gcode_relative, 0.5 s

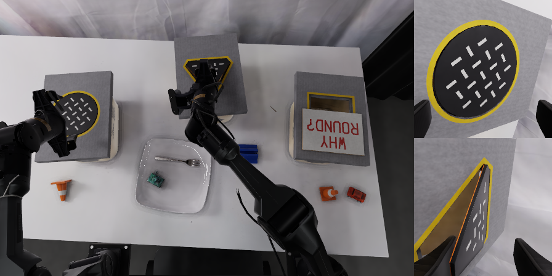R 522 21 208, 85 -4 -53, 53 7 85, 56. L 375 394 228, 52 14 -84, 81 24 54, 99. Camera 148 3 859, 29 2 -96, 4 -100 -1

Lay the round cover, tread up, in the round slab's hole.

T1 G91 G1 X-3.6 Y1.1 Z8.1 A-0.8 B4.9 C-0.2 S99.8
T2 G91 G1 X0.0 Y0.0 Z0.0 A0.0 B0.0 C0.0 S99.5
